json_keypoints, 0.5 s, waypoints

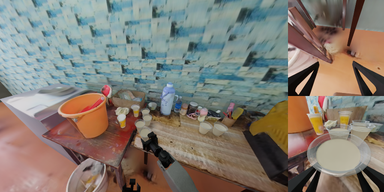R 562 43 46, 83 50 -23, 52 -86 0, 80. L 376 162 -301, 79 10 -61, 1 -99 -14, 90. Base. Camera 148 60 657, 88 0 -48, 0 -100 0
{"right": {"points": [462.0, -17.1, 73.0, 536.2, 86.1, 45.7, 587.9, 0.7, 46.0]}, "left": {"points": [281.4, 150.0, -227.9, 376.6, 107.5, -308.7, 374.9, 216.0, -293.5]}, "base": [0.0, 0.0, 0.000]}

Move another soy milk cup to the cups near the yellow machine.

{"right": {"points": [463.4, -15.3, 73.4, 541.0, 82.3, 46.2, 586.0, 7.8, 46.4]}}
